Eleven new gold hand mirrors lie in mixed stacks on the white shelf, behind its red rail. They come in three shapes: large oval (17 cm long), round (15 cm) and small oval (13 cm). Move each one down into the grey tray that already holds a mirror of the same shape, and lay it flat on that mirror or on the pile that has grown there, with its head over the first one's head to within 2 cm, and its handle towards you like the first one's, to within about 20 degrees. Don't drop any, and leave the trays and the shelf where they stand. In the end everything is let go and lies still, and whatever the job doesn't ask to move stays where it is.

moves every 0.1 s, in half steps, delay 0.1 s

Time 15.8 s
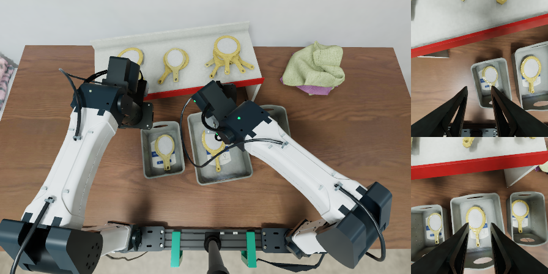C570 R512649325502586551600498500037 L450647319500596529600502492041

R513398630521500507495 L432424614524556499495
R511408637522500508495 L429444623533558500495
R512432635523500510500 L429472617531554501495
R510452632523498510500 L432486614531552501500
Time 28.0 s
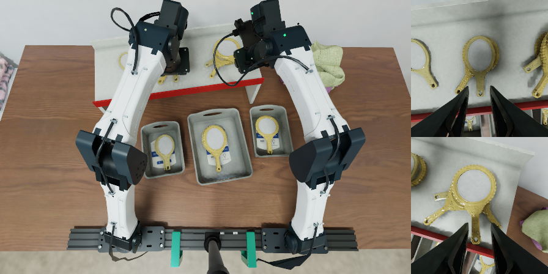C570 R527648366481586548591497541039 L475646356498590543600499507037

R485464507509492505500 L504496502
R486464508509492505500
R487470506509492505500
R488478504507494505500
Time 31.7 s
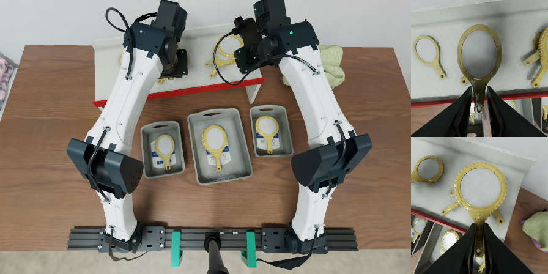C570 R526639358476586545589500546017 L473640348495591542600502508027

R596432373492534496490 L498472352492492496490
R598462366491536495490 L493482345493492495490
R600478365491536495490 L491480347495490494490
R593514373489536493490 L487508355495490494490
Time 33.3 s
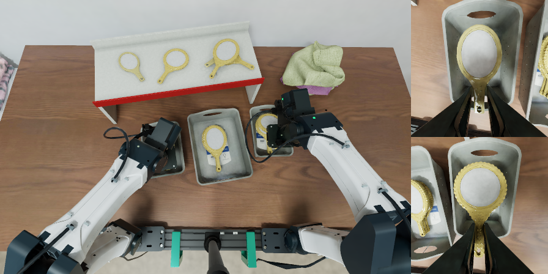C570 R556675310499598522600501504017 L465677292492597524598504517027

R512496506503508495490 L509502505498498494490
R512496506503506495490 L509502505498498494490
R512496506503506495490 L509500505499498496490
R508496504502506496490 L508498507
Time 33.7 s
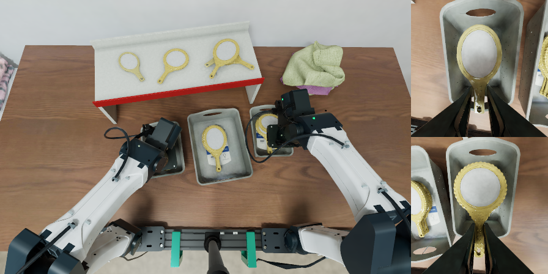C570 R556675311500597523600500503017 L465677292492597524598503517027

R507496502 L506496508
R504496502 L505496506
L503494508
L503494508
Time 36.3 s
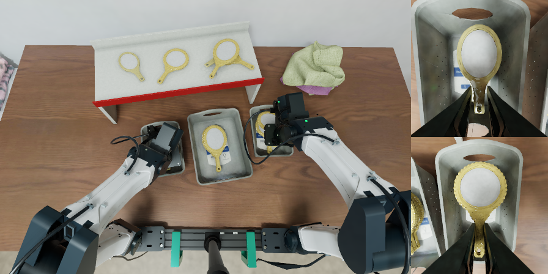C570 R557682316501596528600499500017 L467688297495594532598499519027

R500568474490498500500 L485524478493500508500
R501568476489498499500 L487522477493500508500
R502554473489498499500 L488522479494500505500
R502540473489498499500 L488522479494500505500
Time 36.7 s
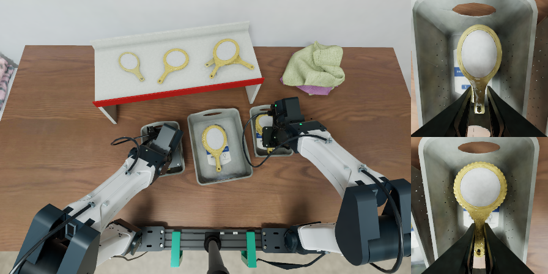C570 R556688316501596529600499500017 L466689297494595532598500520027

R504536469487498500500 L491518482494500505523
R502536470487498500500 L494510489497500502523
R502536470487498500500 L498480501498500501513
R502536470489498499500 L503454510
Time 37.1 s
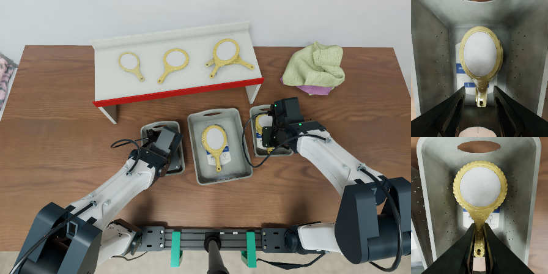C570 R556689316501596529600499500017 L465691295492595529598502520050

R502530470489498499523 L508402537504494499500
R501520479492500499523 L516356569515490496500
R500480500498500501512 L507332593521482494500
R498450514 L494332602521476494500
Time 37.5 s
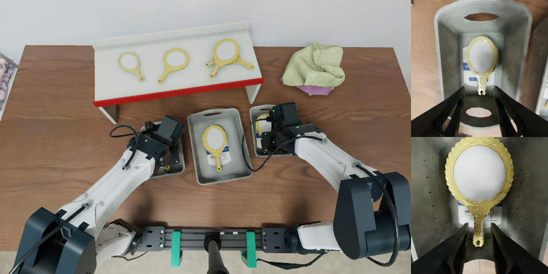C570 R557693312502597522600498500039 L465678298489596526597505522050

R488402540513504500500 L477344607519472495500
R480356572531508501500 L469360609516472498500
R467330590546516500500 L460372613513472497500
R455324592553522496500 L456376619513474497500
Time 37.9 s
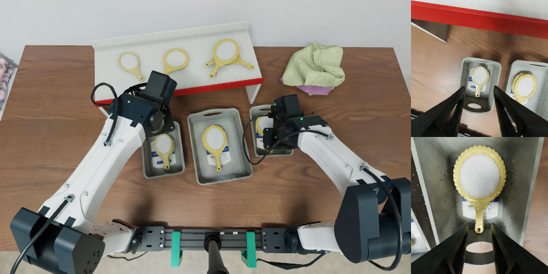C570 R555680315503597523600498499039 L461652317485594531593502538050

R444332590553530493496 L450404631520474497500
R438340587553536493500 L445426640525474496500
R435344589553538493500 L441468638523474497496
R437354591551540493500 L440496637520476497500
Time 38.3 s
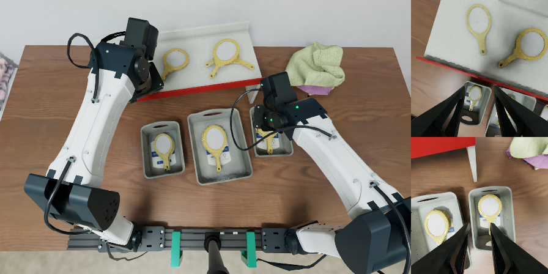C570 R543657328508589545599496489036 L453640340481591538586496551049

R432376594548542493500 L453520611512482499500
R427386598549542494500 L461530587504486499500
R417406604552542495495 L478530553497492500500
R413422607555542495495 L486528531493494501500
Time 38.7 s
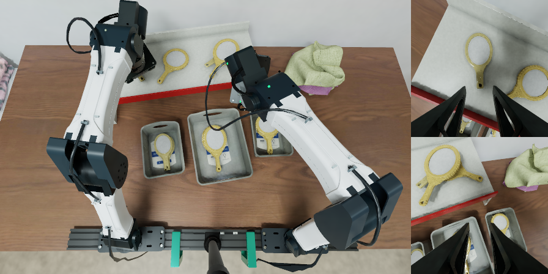C570 R530645341518579558597496476035 L447647355478590538582495557047

R415448602556540499500 L493510513494496499500
R420464596557538504500 L493496511
R441480577549532504500 L493486508
R457490559537528502500 L494484505
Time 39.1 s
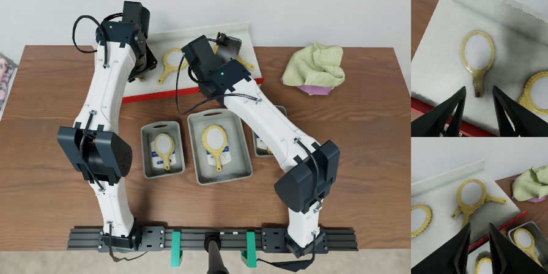C570 R513643358528564571593502463032 L447651357478591534581498559047

R480496536520520497500 L494486505
R493496523511514494500 L494486505
R499484511510510497500 L495490504
R499470508513508500500 L497498502
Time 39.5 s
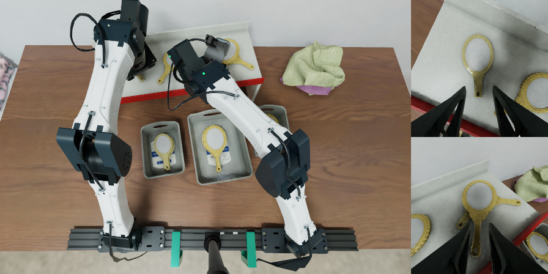C570 R509650364535560572590499456032 L446649358478591535580497559047

R498464507514508502500
R497464505514506502500
R497468505512506503500
R495472504512506503500
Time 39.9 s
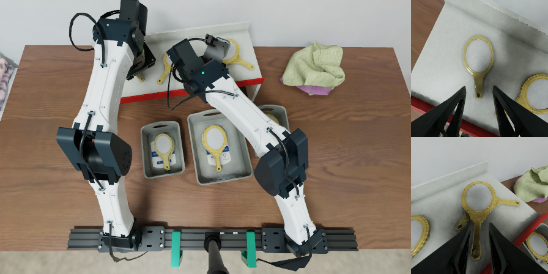C570 R509648364536559572589500455032 L446649358477591535580497559047

R495474504510504503500
R497484502507502502500
R498492501
hold
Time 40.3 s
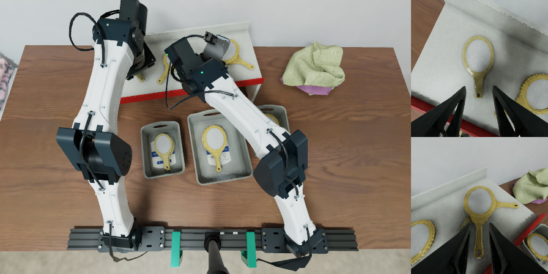C570 R509645365537556574589503454032 L446649358477591535580497559047

hold
hold
R498516497495500497500 L498518501496500501500
R496532495492498493500 L494536502491500502500
R495542497489498493500 L494546502488500501500
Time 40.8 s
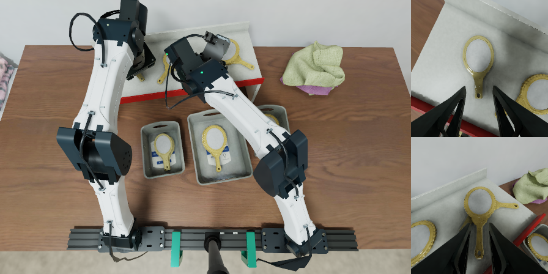C570 R509646364537556574588502453032 L446651358477591534580498560047

R494548499488498491500 L495546504488500501500
R497542500489498493500 L498532501493502501500
R498530501493498495500 L500518500
R499512498 L502510499
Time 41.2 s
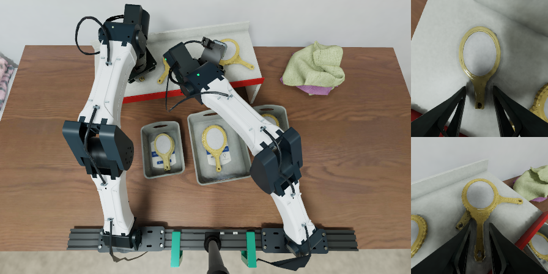C570 R508652364539558572589498454032 L445656359477593529580501560047

R499508498 L502510499
R500510497496498498495 L502510499497502500493
R500510497496498498495 L502510499497502500493
R500510497 L502508499497502500494
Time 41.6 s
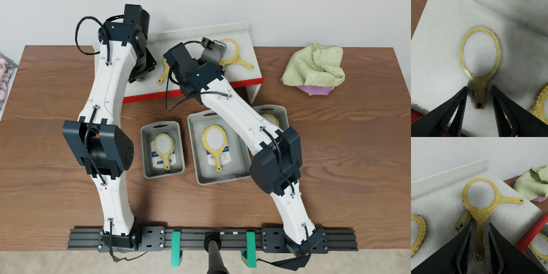C570 R508652365539558572589498454028 L445656359477593529580501560042

R500510497 L502508499
R500508497 L502508499497502500495
R500508497 L502508499
R500508497496500498473 L502508499497502500463
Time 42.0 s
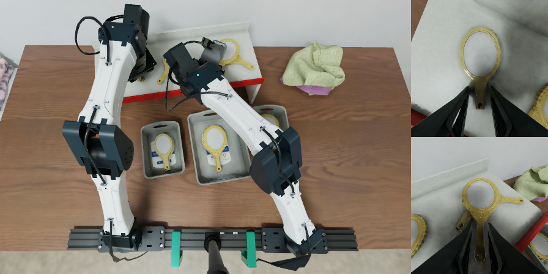C570 R508652365539558572589498454027 L445656359476593529580501560035

R500508497496500498473 L502508499497500500464
R499476498505500503487 L502476499507500499474
R498442501513498510487 L503444500516500498474
R500402480516496513487 L505398491526502497474
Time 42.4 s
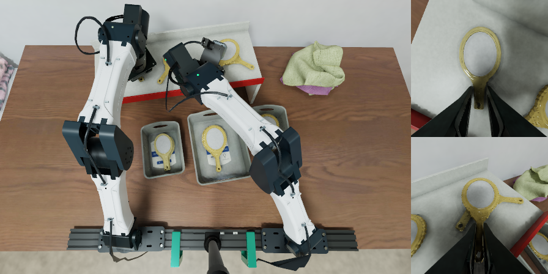C570 R508652365539558572589498454014 L445656359476593530580501560027

R502366460515494516490 L507352479536504497490
R506354414504488512490 L518338435522508498490
R507360380496482508490 L529344395504514502490
R506390355491474507490 L538386373498516501490
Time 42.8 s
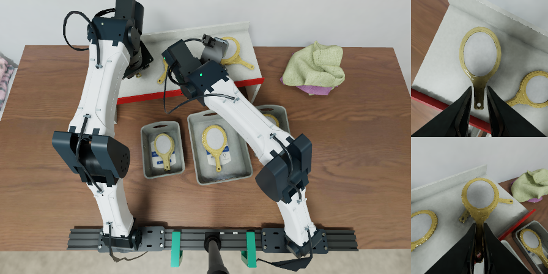C570 R508639354534561572591497459014 L445643349478593530581501558027

R504422347489470509490 L554414378510522500490
R506452343483468508490 L557436356510524500490
R507466341483468508490 L554446345509524498490
R508500351483470508490 L550470344507524499490
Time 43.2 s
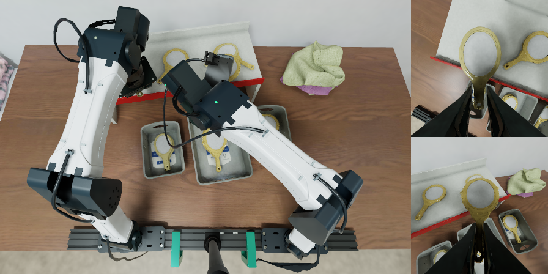C570 R508632327521569570597494476014 L454636327482594530588502548027

R508530359485470510490 L548494348507522499490
R508574381482470509490 L543534364506522498490
R504600402480470510490 L536564380506518498490
R504614428478472507490 L526594401503518500490
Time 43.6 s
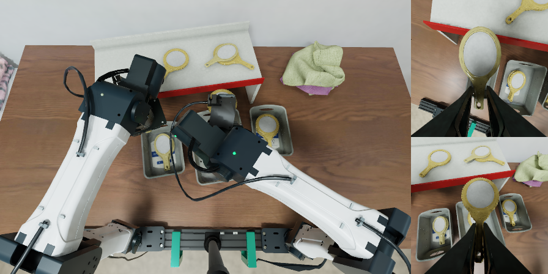C570 R509641308510575565600494492014 L461641306486594531593502536027

R503618442478472505490 L521610417502518499490
R500598464484476505490 L514618443502516499490
R500580474488478504490 L510618461502514499490
R499552488495486507490 L508598481502514499490
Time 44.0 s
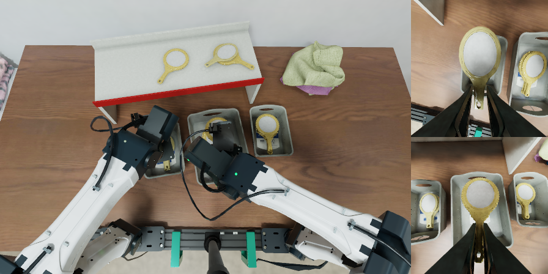C570 R509665298500583556600495507014 L464666294490595531597502526027

R501536494499492506490 L504578492502512499490
R502512499501496504490 L502554503503510500490
R503498500 L501546504501506502490
R501490504 L500524503
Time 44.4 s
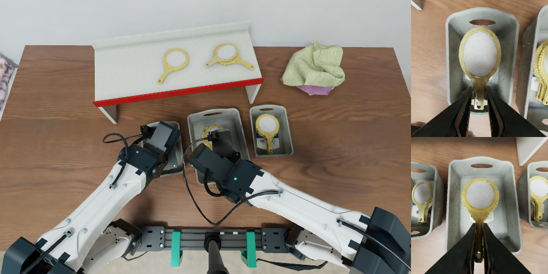C570 R509671297498584555599495511014 L465679293492595531598501521027

R502488506 L500506500
R502488506502502506490 L498494501
R501488504502502506490 L500492503
R501488504 L498492501
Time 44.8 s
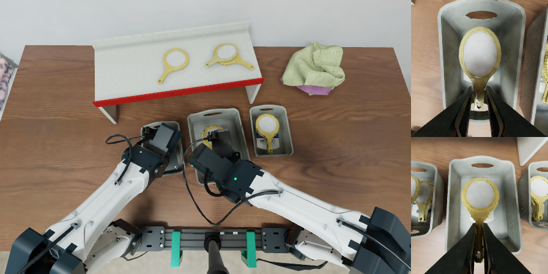C570 R509671297497584554599496512014 L465681293492595530598502520027

R502490503 L498492501
R502490503 L498492501
R501496502 L500490503
L500490503
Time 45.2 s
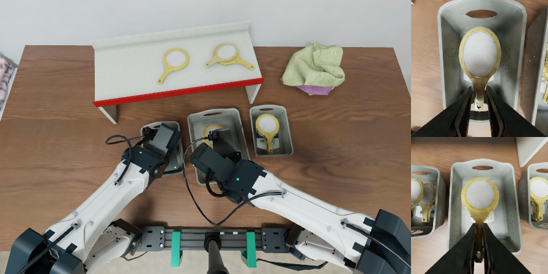C570 R509670297496583555599498511014 L465681293493595530598501520027

L500494503
L498496501
hold
hold
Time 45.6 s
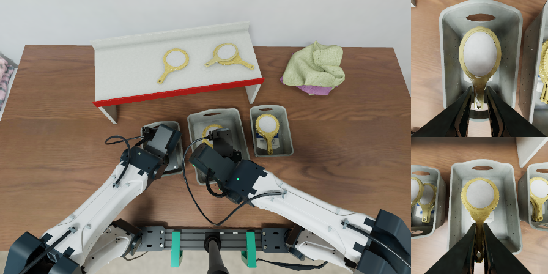C570 R509670297496583555599498511014 L465680293493595532598501520027

hold
hold
hold
hold
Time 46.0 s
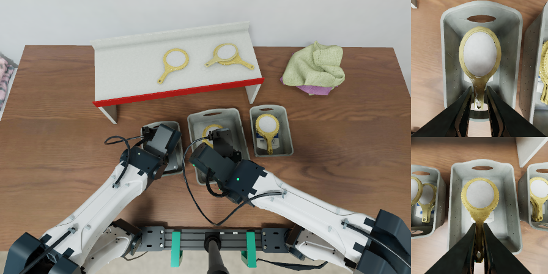C570 R509670297496583555599498511014 L465680293492594532598501520027

hold
R499522508502500499506 L501516504497498500504
R498542514502502499500 L503532508
R503556510501502494509 L505542506494496499507
R508564504497502490500 L500548500493496501500
R507558499497502490500 L500540497493496501500
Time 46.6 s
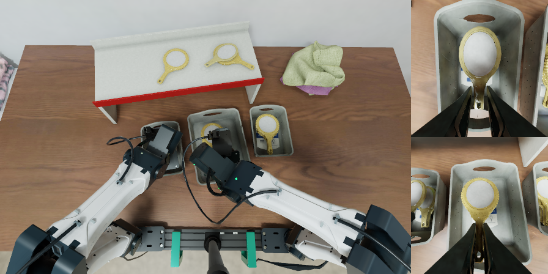C570 R508674299494582557599500510015 L466683295493594533598500520027

R507550499498502491500 L499534496494494499500
R507548499499502493500 L499526496494494499500
R509550498499500493500 L499518496494496499500
R510558497497500492500 L500512497494496499500
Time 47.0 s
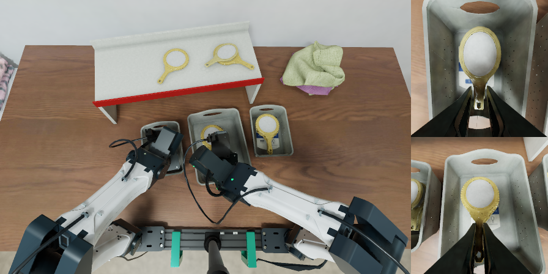C570 R508680300494581558600500510015 L466687295492594532598501521027

R511560494495500491500 L502510499
R512548493494500489500 L502510499
R512536493494500489500 L502510499
R511524494495500491500 L500506500496498498523
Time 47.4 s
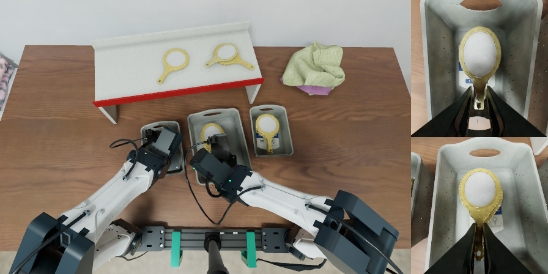C570 R508686300495581558600500510015 L465688294492595531598502521027

R511522494497500492500 L501502502499498498523
R509522495497500492500 L505476509500498497512
R509520495497500492500 L510450515
R509516495497500492523 L521402540506512495500
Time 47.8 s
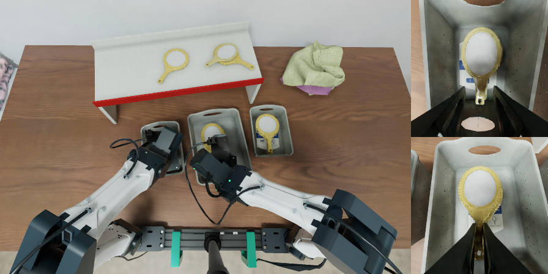C570 R508687300496582557600499510015 L465687293490596527597504522049

R508510497496500495523 L532364564517526492500
R500480503504500505511 L544346582527544489500
R492452509510500513500 L554344588530556489500
R499406511514502517500 L561354590529564492500
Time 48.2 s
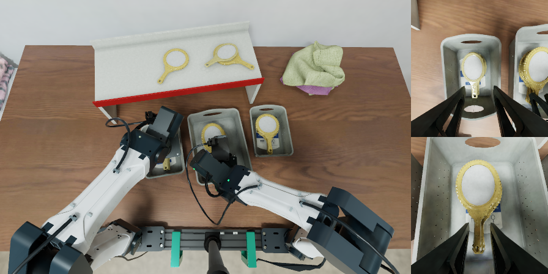C570 R509688299497583556600497509037 L469669303497594535599498513049

R507366515516502520500 L567366592528568493500
R545362505508504507500 L574386597525570496500
R573370499499504496500 L576396600523572497500
R596398486 L581412612523572497500
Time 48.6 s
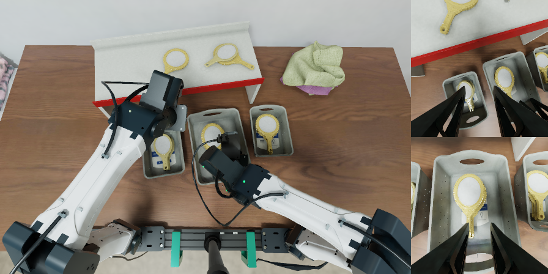C570 R521673297502583555600493506037 L480646323516586549598494479049

R604420479507500509500 L584424620525572496500
R615440468509498511500 L585452624526574497500
R628466455504498505500 L585470627528574496500
R618474456502494503500 L582484626532572492500
